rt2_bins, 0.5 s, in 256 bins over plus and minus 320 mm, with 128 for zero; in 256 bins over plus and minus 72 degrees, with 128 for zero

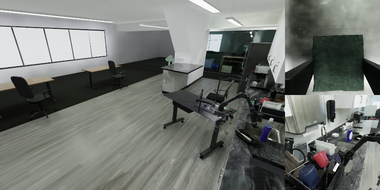R 448 4 40, 33 -1 -94, 1 -100 1, 65. Camera 208 -2235 1180, -56 73 -38, 79 61 0

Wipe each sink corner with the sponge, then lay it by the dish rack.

0 146 128 127 129 127 129 77
